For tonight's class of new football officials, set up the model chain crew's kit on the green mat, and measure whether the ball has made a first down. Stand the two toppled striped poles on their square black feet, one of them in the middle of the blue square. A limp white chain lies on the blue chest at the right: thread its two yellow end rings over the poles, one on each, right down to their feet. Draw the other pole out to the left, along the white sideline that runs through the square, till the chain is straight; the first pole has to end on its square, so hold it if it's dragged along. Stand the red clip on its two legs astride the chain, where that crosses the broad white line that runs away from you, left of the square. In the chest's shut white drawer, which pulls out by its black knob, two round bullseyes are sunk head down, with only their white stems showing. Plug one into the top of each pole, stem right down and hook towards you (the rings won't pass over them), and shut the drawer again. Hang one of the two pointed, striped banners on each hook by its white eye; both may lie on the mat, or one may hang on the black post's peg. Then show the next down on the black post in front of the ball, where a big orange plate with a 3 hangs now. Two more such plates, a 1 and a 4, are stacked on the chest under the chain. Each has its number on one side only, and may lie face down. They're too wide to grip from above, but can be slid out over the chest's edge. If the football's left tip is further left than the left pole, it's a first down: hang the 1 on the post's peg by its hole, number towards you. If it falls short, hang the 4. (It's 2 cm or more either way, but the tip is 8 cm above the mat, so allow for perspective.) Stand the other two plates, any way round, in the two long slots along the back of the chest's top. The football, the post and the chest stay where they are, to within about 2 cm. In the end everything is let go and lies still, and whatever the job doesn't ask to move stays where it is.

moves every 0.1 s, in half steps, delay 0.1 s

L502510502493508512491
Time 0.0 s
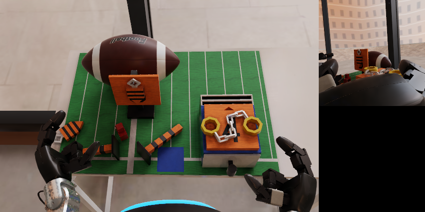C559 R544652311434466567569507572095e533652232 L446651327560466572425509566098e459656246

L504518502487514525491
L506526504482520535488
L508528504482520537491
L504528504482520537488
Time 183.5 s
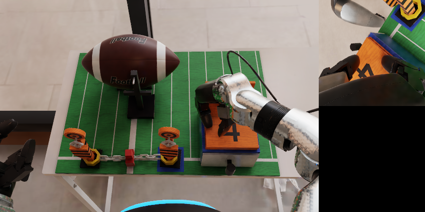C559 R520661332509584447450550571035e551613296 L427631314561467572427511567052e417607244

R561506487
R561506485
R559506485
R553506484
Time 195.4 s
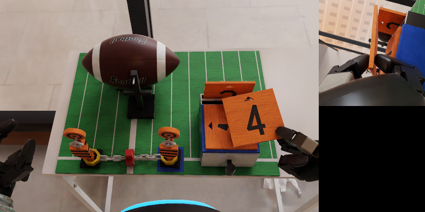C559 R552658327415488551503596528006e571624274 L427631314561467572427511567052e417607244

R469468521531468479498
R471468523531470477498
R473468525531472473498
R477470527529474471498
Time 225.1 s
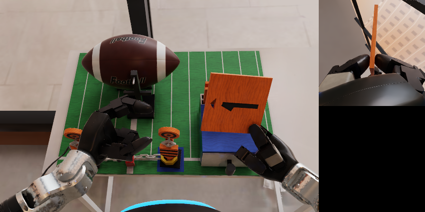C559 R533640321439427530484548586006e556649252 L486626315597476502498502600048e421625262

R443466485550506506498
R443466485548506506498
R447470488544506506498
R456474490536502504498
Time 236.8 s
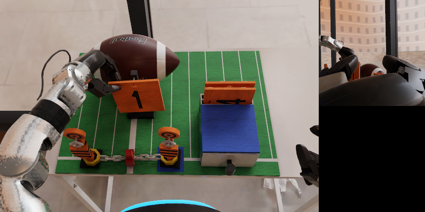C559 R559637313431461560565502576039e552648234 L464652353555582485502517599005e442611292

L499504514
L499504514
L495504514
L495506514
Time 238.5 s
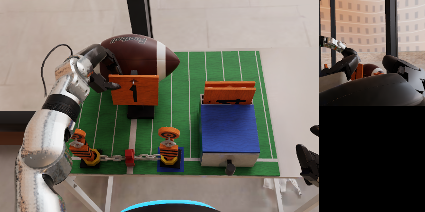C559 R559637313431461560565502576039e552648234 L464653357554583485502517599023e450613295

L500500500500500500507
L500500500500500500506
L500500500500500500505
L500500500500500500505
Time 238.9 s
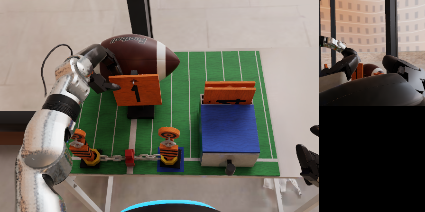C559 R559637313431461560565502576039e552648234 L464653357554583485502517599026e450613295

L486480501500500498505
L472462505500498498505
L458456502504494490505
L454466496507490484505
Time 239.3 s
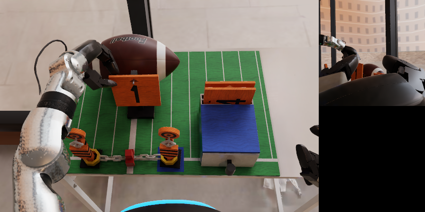C559 R559637313431461560565502576039e552648234 L461649358555583486501516599026e448611294

L455476482511484472505
L465488472512482466505
L472486463514482463505
L482482461516482461505
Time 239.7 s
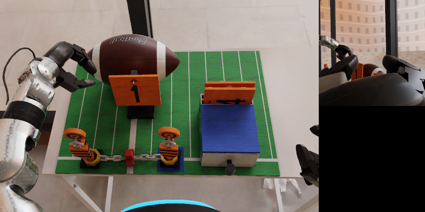C559 R559637313431461560565502576039e552648234 L450645355565576499491510599026e437610288

L484478461518482459505
L486476463520482457505
L485474467520482457505
L483470469522480457505
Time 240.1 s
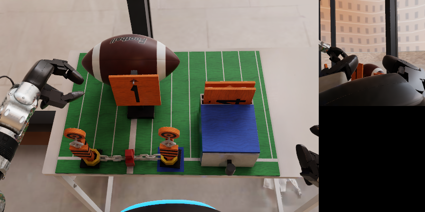C559 R559637313431461560565502576039e552648234 L445645348578562511481506598026e427612279

L481468471522478459505
L479468469522478459505
L479466467522476459505
L478464465522476461505
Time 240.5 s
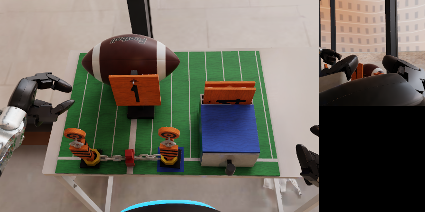C559 R559637313431461560565502576039e552648234 L441644342586542527469502595026e421614268

L478460461524474461505
L478458459524474461505
L478458455524474461505
L478456455524474463505
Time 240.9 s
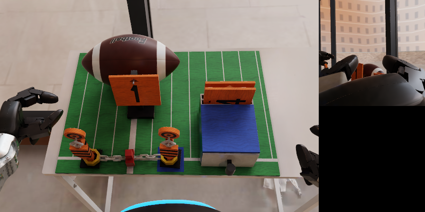C559 R559637313431461560565502576039e552648234 L437641334587521544454502589026e418613258

L474458453524474463505
L474460453524474463505e498484458
L474464455522474465505e500488462
L478462461521478471505
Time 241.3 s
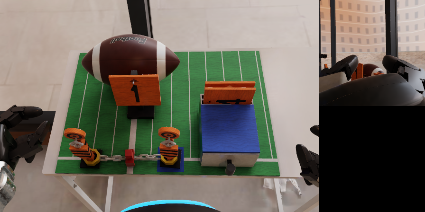C559 R559637313431461560565502576039e552648234 L432638324579495561440506580026e417609250

L483460473521484479505
L487470475517486483505
L489482477513488485505
L491486478509490488505
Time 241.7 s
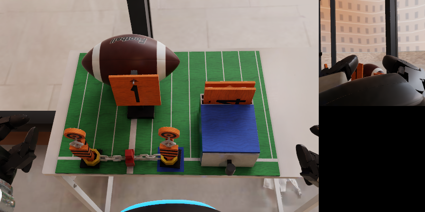C559 R559637313431461560565502576039e552648234 L429634319571479568432508573026e417608246

L491488482506490490505
L493490482506492490505
L493492484506492490505
L493494484506492492505
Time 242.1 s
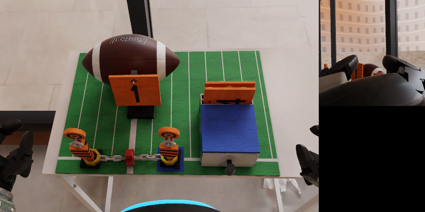C559 R559637313431461560565502576039e552648234 L428632316565472571429510569026e417607245

L495496484504494494505
L496498490502496496505
L498500494500498498505e501502488
L498500496500500500505e500504490
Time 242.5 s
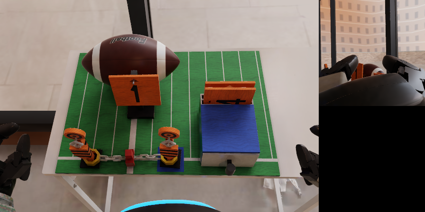C559 R559637313431461560565502576039e552648234 L427631314561467572427510567026e417607245

L500500496500502500505
L502496500500502502505
L502500498498502502505
L500502498498500502505
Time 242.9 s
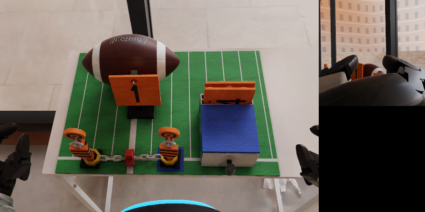C559 R559637313431461560565502576039e552648234 L427631314561467572427511567026e417608244

L500502498500500500505
L500500498500500500505
L500502498500500500505
L500500500500500500505
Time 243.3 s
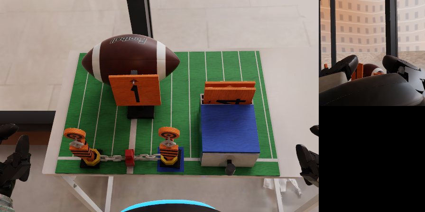C559 R559637313431461560565502576039e552648234 L427632314561468572427511567026e417608243

L502498500500500500505
L502498500500500500505
L500498500500500500505
L498500500500500500505
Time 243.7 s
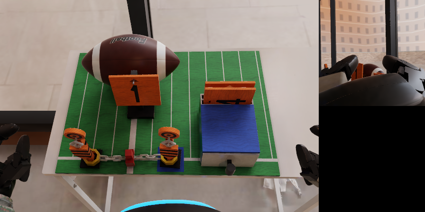C559 R559637313431461560565502576039e552648234 L427631314561468572427511567026e417607243

L498500500500500500505
L498500500500500500505
L498500500500498500505
L500500500500500500505
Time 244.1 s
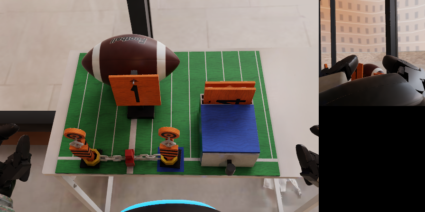C559 R559637313431461560565502576039e552648234 L427631314562468572427511568026e417607243

L498500500500500500505
L500502500500500500505
L500502500500500500505
L500500500500500500505
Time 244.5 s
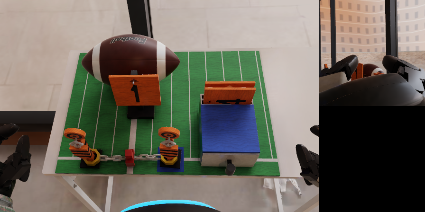C559 R559637313431461560565502576039e552648234 L427631314561467572427511567026e417607243

L502500500500500500505
L502500500500500500505
L500500500500500500505
L500500500500500500505
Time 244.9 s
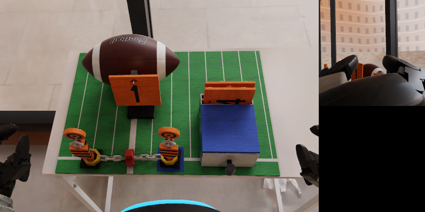C559 R559637313431461560565502576039e552648234 L427631314561467572427511567026e417607243

L500500500500500500505
L500500500500500500505
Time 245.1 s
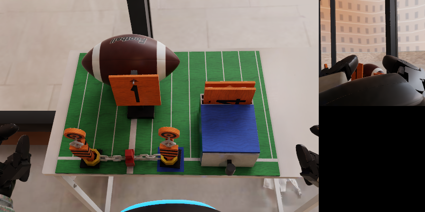C559 R559637313431461560565502576039e552648234 L427631314561467572427511567026e417607243

done
